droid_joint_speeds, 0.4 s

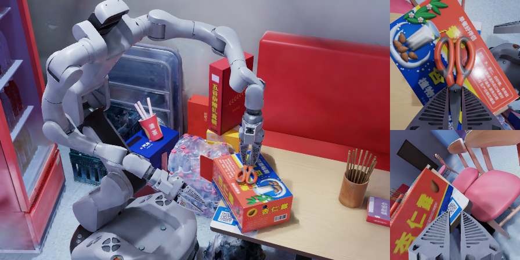R joints -77 -9 -16 -107 55 -9 -13, 498 -56 48, 84 28 -46, -16 -68 -71, 23. L joints -31 37 92 -85 -25 69 -57, 565 178 161, 2 -5 -100, -92 -40 0, 26. Base. Camera 1274 -1126 1329, -50 66 -56, 80 60 0

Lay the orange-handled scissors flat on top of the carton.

[0.00, 0.00, 0.00, 0.00, 0.00, 0.00, 0.00, 0.81, 0.01, 0.00, 0.00, 0.01, 0.00, -0.01, 0.00, 0.80, 0.000, 0.000, 0.000]
